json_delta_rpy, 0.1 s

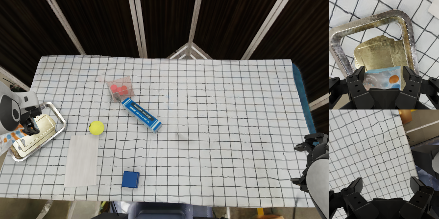R 301 -382 307, 0 0 -100, -95 31 0, 85. L 452 559 76, -7 12 -99, -87 -49 0, 67. Camera 237 -11 849, 37 1 -93, 4 -100 0

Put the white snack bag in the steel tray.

{"left": {"position": {"x": -0.3, "y": 0.6, "z": -2.8}, "grip": 0.32}}
